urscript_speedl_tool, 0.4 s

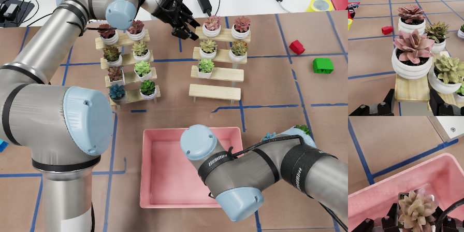R 137 743 94, 34 93 -16, -42 0 -91, 52. L 54 624 614, 76 64 -11, -14 0 -99, 51. Camera 802, -4 91 41, 100 4 0

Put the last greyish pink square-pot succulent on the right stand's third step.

speedl(in_tool([0.097, -0.098, -0.131, 0.00, 0.00, 0.00]), a=5) # right
rq_move(216) # right
speedl(in_tool([0.000, 0.000, 0.000, 0.00, 0.00, 0.00]), a=5) # left
rq_move(222) # left
